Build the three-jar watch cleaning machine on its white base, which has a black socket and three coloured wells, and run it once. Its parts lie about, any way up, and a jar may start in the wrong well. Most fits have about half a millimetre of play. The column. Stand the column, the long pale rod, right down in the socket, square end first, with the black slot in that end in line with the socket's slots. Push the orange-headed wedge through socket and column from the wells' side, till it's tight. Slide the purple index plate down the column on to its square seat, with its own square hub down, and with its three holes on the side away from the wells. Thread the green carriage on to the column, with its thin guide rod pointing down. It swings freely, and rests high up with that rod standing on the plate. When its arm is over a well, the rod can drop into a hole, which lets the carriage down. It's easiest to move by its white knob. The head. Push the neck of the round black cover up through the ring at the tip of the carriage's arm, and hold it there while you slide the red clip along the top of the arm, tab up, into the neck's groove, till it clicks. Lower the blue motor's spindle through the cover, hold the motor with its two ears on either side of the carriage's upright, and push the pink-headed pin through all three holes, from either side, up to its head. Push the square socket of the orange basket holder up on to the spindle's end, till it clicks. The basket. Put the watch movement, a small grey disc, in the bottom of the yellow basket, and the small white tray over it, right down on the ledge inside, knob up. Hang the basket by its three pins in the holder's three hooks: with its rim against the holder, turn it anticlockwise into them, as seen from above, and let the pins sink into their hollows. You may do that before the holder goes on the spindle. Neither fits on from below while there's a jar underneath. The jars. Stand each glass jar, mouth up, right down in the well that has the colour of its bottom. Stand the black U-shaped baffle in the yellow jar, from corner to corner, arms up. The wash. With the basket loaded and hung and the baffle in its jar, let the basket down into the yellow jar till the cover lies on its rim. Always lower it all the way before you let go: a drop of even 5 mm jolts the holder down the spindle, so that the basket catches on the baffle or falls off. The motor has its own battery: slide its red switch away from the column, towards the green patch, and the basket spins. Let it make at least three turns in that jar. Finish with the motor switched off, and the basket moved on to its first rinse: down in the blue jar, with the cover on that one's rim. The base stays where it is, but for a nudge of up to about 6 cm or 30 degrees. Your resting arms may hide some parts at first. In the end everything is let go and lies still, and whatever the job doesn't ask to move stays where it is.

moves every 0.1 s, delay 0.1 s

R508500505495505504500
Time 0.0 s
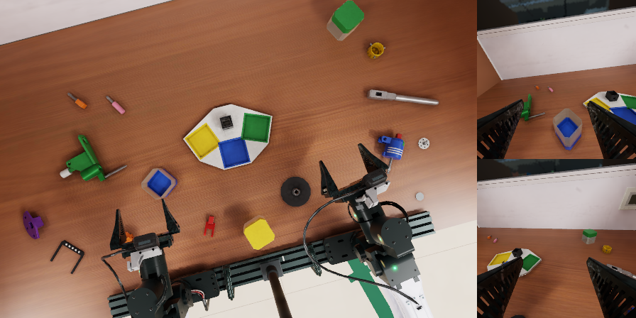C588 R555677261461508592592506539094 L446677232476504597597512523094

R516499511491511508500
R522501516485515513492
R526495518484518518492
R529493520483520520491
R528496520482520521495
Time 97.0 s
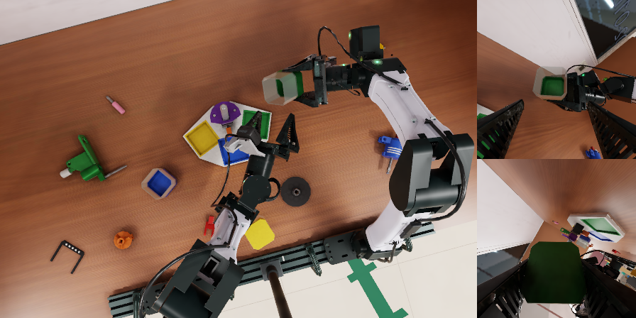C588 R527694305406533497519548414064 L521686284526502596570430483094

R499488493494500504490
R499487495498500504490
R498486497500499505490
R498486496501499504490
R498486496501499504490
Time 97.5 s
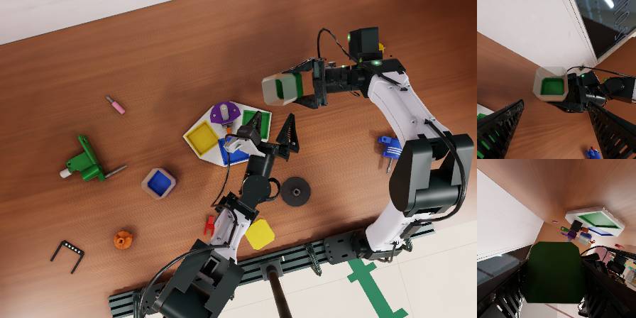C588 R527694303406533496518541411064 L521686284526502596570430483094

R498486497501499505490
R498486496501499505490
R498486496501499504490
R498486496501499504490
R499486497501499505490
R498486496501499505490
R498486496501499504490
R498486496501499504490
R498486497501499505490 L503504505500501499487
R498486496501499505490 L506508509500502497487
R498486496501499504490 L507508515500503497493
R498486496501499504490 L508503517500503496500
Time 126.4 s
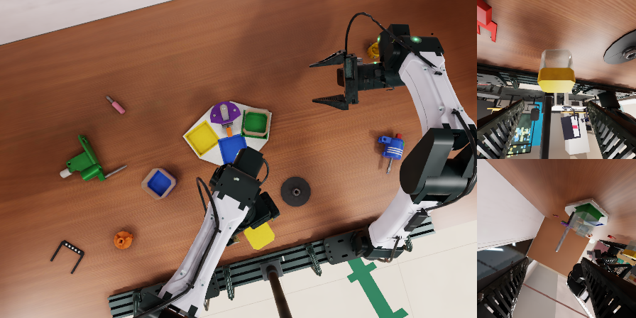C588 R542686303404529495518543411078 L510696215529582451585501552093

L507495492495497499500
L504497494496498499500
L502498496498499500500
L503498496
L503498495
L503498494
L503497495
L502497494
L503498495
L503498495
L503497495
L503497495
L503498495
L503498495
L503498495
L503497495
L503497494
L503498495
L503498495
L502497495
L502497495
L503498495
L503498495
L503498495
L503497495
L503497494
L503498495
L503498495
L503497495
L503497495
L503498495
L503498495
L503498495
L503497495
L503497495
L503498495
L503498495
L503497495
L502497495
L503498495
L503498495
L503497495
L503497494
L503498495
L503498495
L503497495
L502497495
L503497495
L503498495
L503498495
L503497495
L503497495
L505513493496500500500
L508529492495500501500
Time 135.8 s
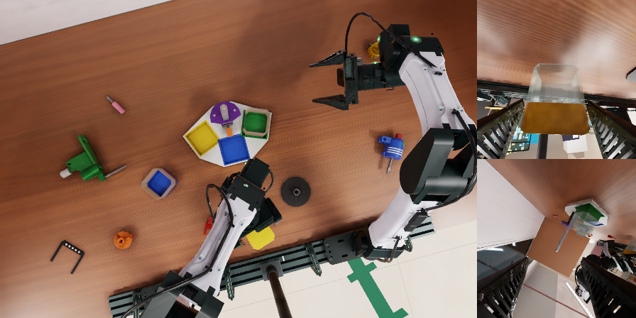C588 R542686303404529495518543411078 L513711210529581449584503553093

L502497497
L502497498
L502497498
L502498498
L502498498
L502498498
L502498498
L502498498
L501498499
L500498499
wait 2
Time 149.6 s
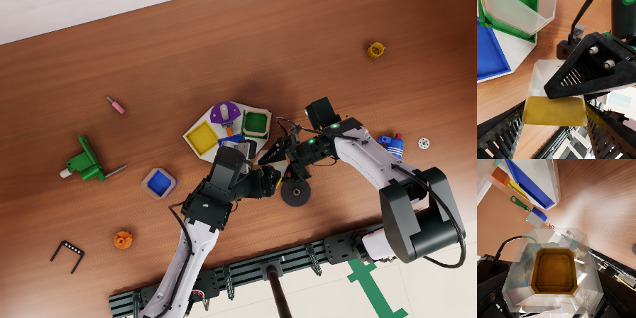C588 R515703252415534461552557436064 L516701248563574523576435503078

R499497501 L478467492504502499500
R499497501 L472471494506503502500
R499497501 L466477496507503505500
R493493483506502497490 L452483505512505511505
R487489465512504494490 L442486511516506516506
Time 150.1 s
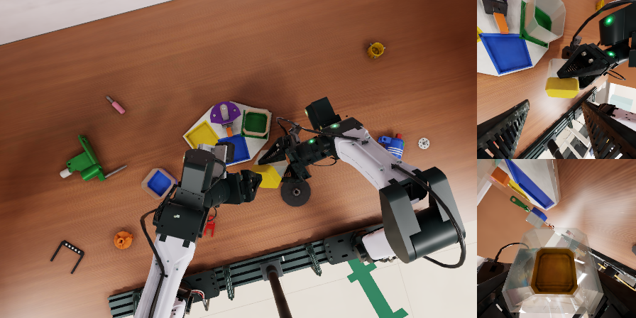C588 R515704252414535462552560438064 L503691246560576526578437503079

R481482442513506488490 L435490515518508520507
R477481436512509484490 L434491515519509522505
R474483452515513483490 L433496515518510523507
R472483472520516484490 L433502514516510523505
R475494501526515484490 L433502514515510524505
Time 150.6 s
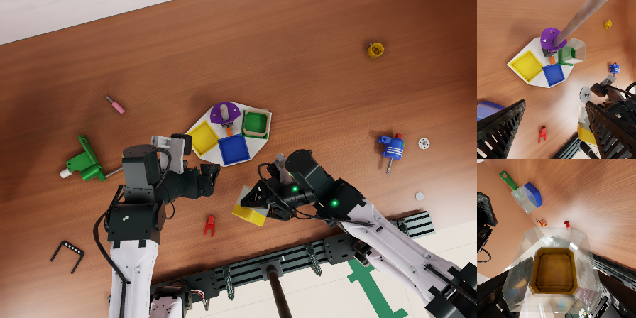C588 R504694228420552471559571462064 L476686255544580541589456489090

R477500522530512485490 L433501515514510524500
R478496541535508488490 L436500515514510523500
R478492547538503490490 L439500514513509522500
R479489549540499492490 L453501511511509517500
R479486549541497492490 L466501508508509513500
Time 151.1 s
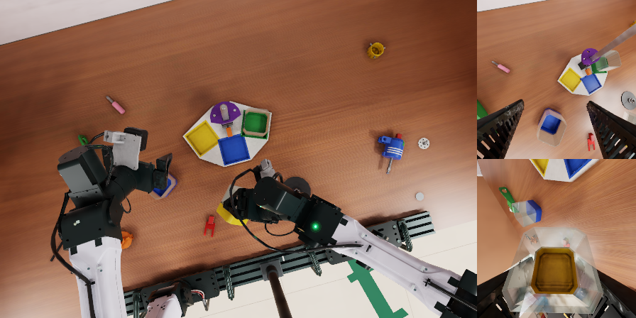C588 R495695232432573496572567483064 L449682262525578557596485477093

R480485548541496492490 L478499506506507510500
R480484548541495492490 L485496506506506508500
R480483548541495492490 L493498504504504504500
R480483548541495491490 L498502500501503502500
R480481548541495491490 L502505498
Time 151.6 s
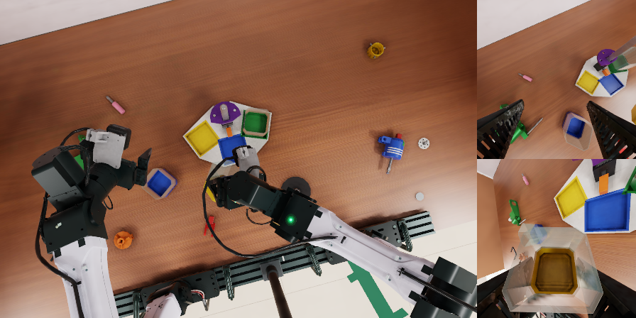C588 R487694247440577522580557519064 L439680266519575564596500471093

R481480548541495490490 L502505498
R482479547540496490490 L502505498
R483478546540496490490 L502505498
R484478547540497490490 L502505498
R487478547539498489490 L502505498
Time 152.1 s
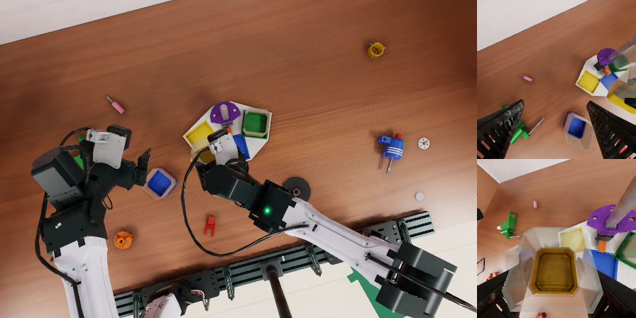C588 R478692262444567548581533549064 L439680266519575564596501470093

R493490540534499488490 L502505498
R499500534529500487490 L502505498
R501503523520501491490 L502505498
R501502515513502495490 L501505498
R502496510509503498490 L501505498
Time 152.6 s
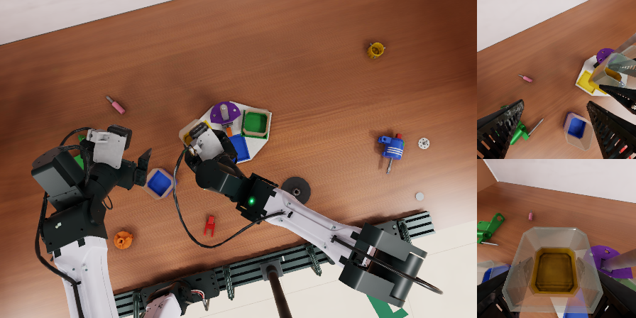C588 R472695272446555564578505562064 L440680266520574564595501470093

R504493507506504500490 L501504498
R505492507505505501490 L501504498
R505491507504505501490 L501503498
R506492507504505501490 L501504498
R505492507504505502490 L501504498
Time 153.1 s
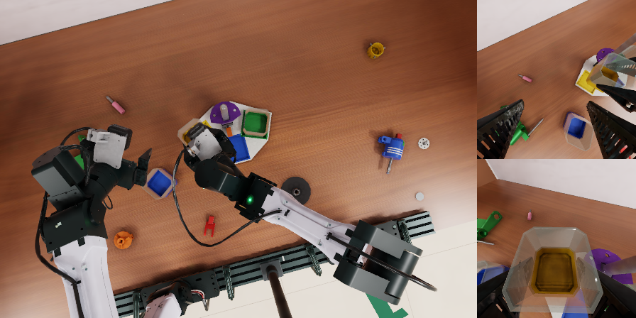C588 R472695272446554565577501563064 L440680266520574564595501470093

R505492506504505502490 L501504498
R505492506503505502490 L501504498
R506493506503506501490 L501504498
R506493506503506501490 L501503498
R506493507503506501490 L501503498
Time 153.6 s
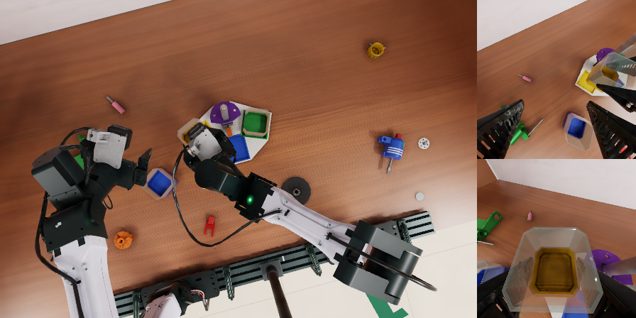C588 R472695273446553565577501563064 L440680266520574564595501470093

R506492507503505502490 L501503498
R505492507503505502490 L501503498
R505492506503505502490 L501503498
R505492506503505502490 L501503498
R505492506503505502490 L501503499
R505492506503505502490
R505492505503505502490
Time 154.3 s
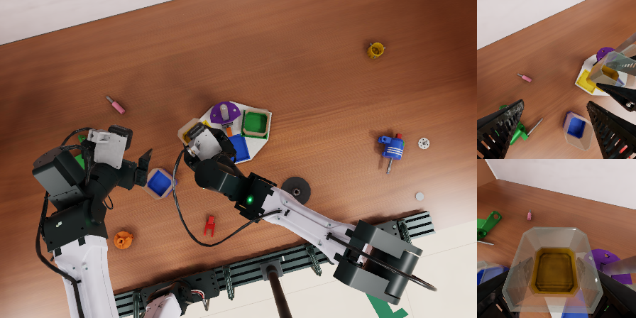C588 R472695273447554565578501563064 L440680265520575563595500470094

R504493505503504502490
R504495503502503501490
R504496502502503501490
R504496502
R504497502
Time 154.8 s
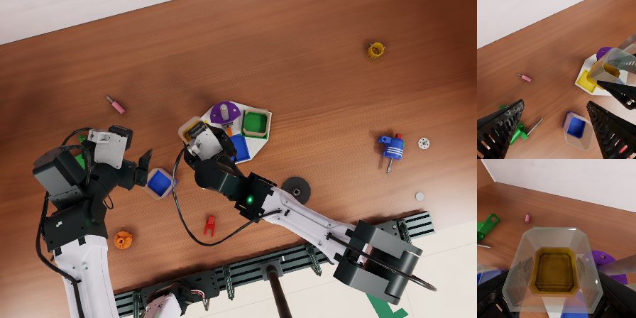C588 R472694274448552568579500561064 L440681265520575563595500470094

R504497502
R503497501
R503497501
R503497502
R504497502
R503497501
R503497501
R503497501
R503512502500502499490
R502527503499502497490
R504534501498502497490
R506534499498501497490
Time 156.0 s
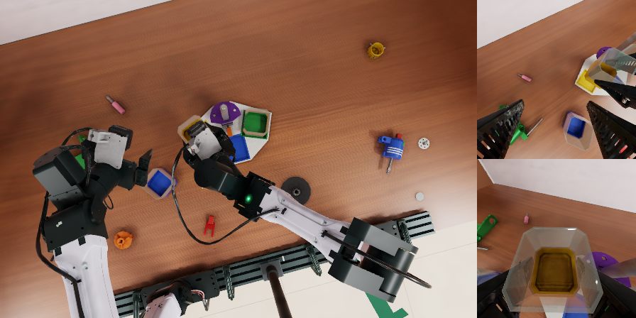C588 R472697275448551569580499560064 L440681265520575563595500470094

R506525499
R503520500
R503521499
R505523498
R505523498
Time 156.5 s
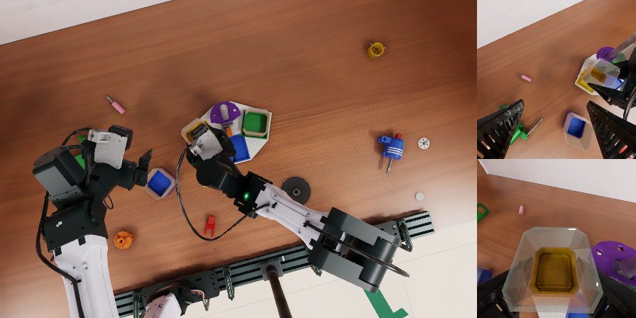C588 R472706275449552568580499560064 L440681265520575563595500470094

R505521499
R503508499500501501490
R503496499501501502490
R502493500
R502494500
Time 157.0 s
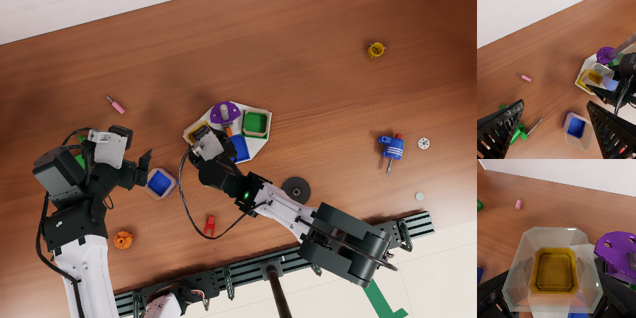C588 R473711275449552568580499560064 L440681265520575563595500470094

R502493500
R502493500
R502493500
R502493500
R502494500
R501493500
R500492500
R500492500
R500492500
R500492500
R499492500
R499489500
R499487500501501504490
R498487500501501504490
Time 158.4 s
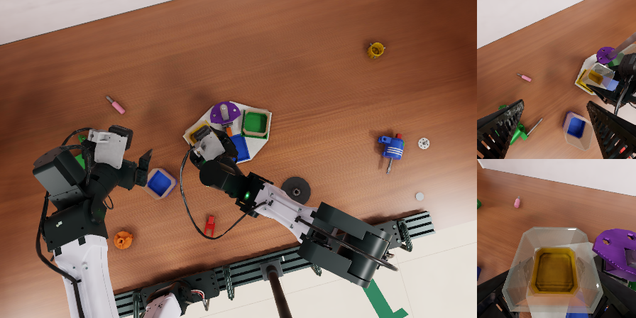C588 R473711274449552569580498560064 L440681265520575563595500470094

R499489500500501503490
R499493500
R499496500500500501490
R499496500
R499496499
R499496500
R499496500
R499496500
R499496500
R499496500
R499496500
R499496500
R499496500
R499496499
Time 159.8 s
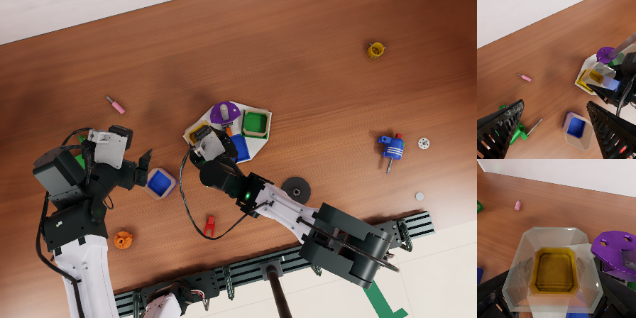C588 R473710275449551569580499560064 L440681265520575563595500470094

R499497500
hold
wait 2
R501512499499500498490
R502524498499499496490
R502525498499500496490
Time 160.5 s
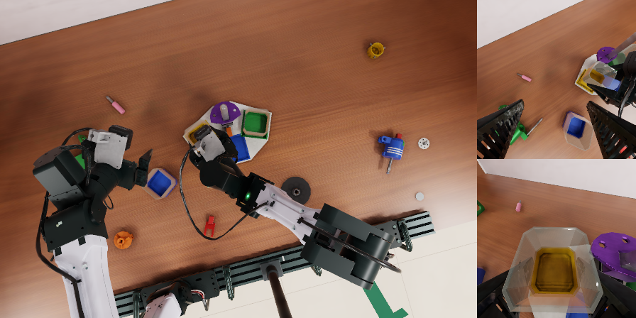C588 R473709275449550569580500560064 L440681265520575563595500470094

R503528498498500496490
R504530497498500495490
R504529497498500495490
R502518498499500497490
R501508498500499499490
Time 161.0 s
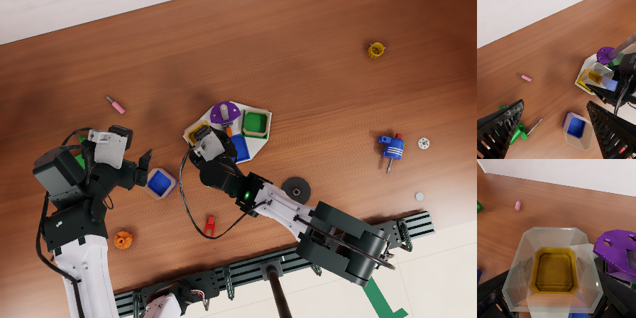C588 R473711275449550569580500560064 L440681265520575563595500470094

R501507498
R501508498
R502509498
R502509498
R502509498
R502509498
R502509498
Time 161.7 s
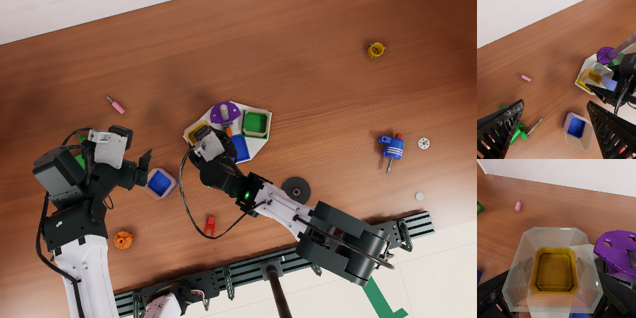C588 R473711275448550570580500560064 L440681265520575563595500470094

R501508498
R501508498
R500507499
R500507498
R500507499
R500507499
R500507498
R500507498
R500507498
R500507499
R500507499
R501507498
R501508496
R501508496
R500507497
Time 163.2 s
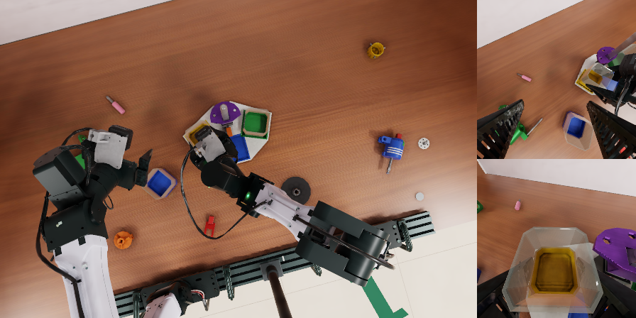C588 R473712275448550570580500560064 L440681265520575563595500470094

R500506498
R500506498
R500506498
R500506498
R500506498
R500506499
R500506499
R501505499
R501505499
R501505500
R501505499
R501505499
R501505499
R501505499
R501505499
R501505499
R501504499
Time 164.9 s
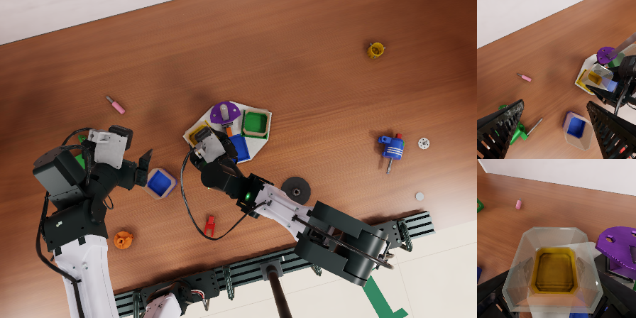C588 R473712274448550569580500560064 L440681265520575563595500470094

R502504501
R502504503
R503505504
R504504505499501499490
R502504503
R500504500
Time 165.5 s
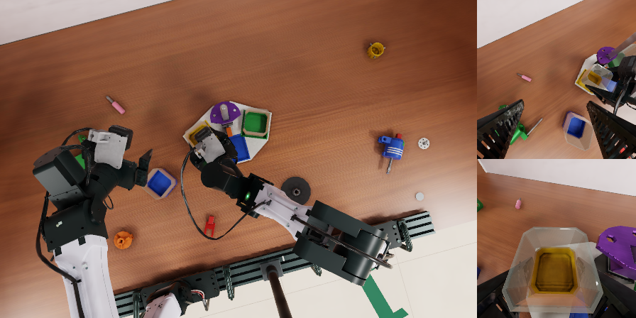C588 R473712274448550570580500560064 L440681265520575563595500470094

R500504501
R501504502
R501504502
R501504502
R501504502
R501503502
R501502501
R501502501
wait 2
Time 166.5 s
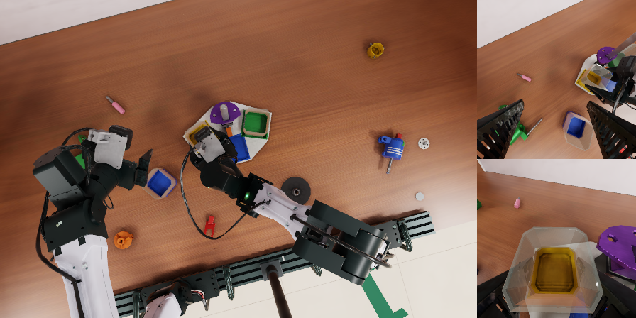C588 R473713274449550570580499560064 L440681265520575563595500470094

R505510498498500497490 L494504490498492496500
R509518496497500495490 L488508480496485493500
R507510497498500496514 L481509471494476490500
R506503498498500497513 L476502469495471489500
R504498499499499499508 L475499469496469487500
R499488501501499503500 L475501469496468486500
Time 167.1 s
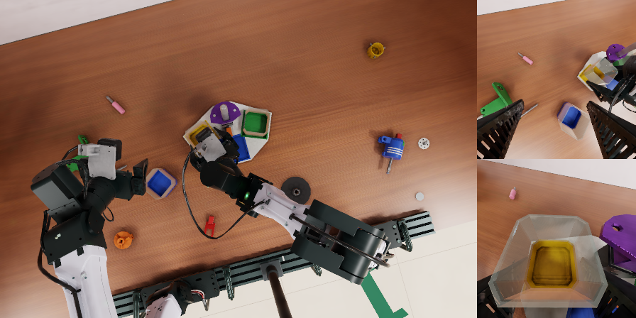C588 R475716274451554568580497560076 L435686256515578560599488491094

R509488490500500502500 L476503469495467486500
R520489479499500501500 L476503469495467486500
R526482474 L476502469495467486500
R525476475 L475503469495467486500
R524471478502502502500 L476503470496468486500
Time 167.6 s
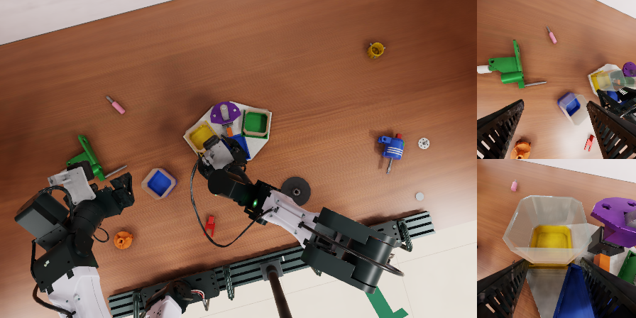C588 R481716267452557566580496561076 L426689243505582557590471533094

R522467480503502503500 L476503469496468487500
R537472486501506501500 L475503471495468487500
R552480493499509498500 L472504473494468487500
R562487496496511496500 L471502474495468487500
R563489496495510496500 L469501474495468488500
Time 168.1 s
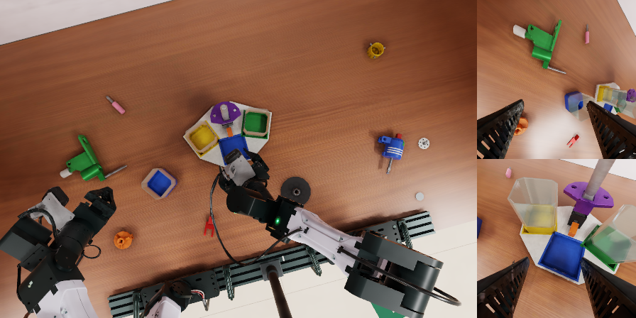C588 R497713259460564566581491558076 L417693231499587550562461568094

R553482509495511497500 L468498474496468489500
R541476518495511498500 L468498474496468490500
R527482522494509499500 L469500473495468489500
R515486522494507500500 L470501472494468488500
R504485521496505502500 L469501472494468489500
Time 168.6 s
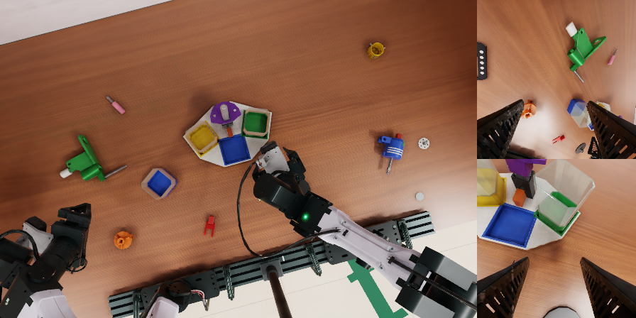C588 R521713262482576562587484546076 L408696219498591541523461589094

R501486519497503502500 L469501471494468489500
R493485515501501505500 L469502471494468489500
R488484512504499506500 L469502470494468489500
R487485509504498506500 L470502470494468490500
R489486507503498505500 L470503469493468490500
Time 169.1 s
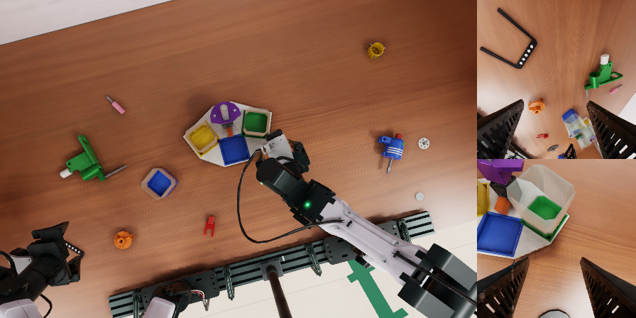C588 R523711267485578560590485541076 L399699207501595532479469593094

R491487506503499504500 L470503469493468489500
R491487506503499505500 L470504468492468489500
R491487506503499505500 L470504468492468489500
R491488506503499504500 L471504468492468489500
R491488506502499504500 L471504468492468489500
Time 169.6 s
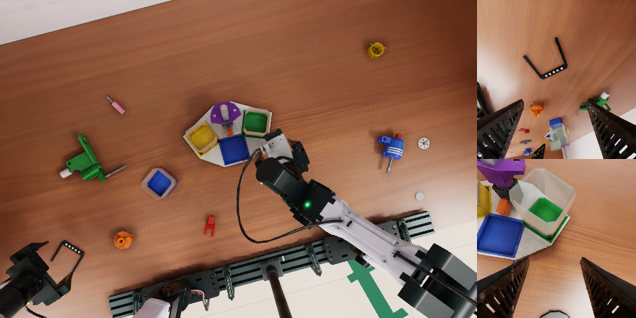C588 R522711267485578561590485542076 L390702196508597525440485579094

R491488506503499504500 L472504468492468489500
R491487506503499505500 L474508473493473492500
R492488506502499504500 L478513478494477495500
R492488506502499504500 L491518487495486496500
R492488506503499504500 L500521494496491496500
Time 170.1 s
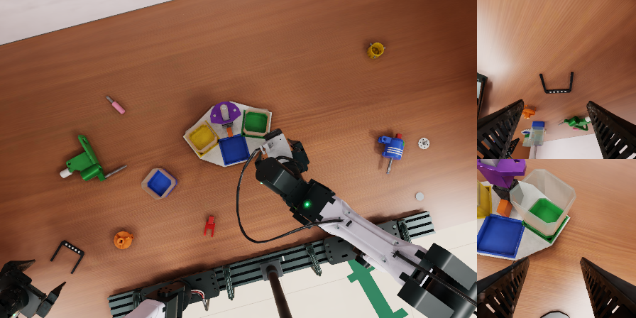C588 R522711267485578561590485542076 L382706187515597521417501555094

R492488505502499504500 L498512496498495499500
R493489505502499504500 L498504497499497500500
R492489505502499504500 L496500497
R492489505502499504500 L496500497
R492489505502499504500 L496500497
R492489505502499504500 L496500497
R492489505502499504500 L496500497
